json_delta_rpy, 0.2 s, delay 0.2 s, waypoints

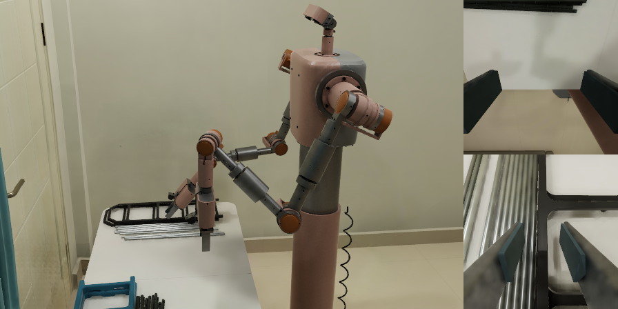R 578 -272 50, 64 1 -77, 2 -100 0, 35. L 457 414 297, 3 -1 -100, 1 -100 1, 78. Camera 523 1774 1061, -10 -93 -34, -99 11 0

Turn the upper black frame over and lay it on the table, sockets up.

{"right": {"position": {"x": -0.3, "y": -0.9, "z": -15.6}, "rotation": {"roll": -0.1, "pitch": 0.3, "yaw": 0.4}, "grip": 0.00}, "left": {"position": {"x": 0.1, "y": 0.3, "z": 0.1}}}
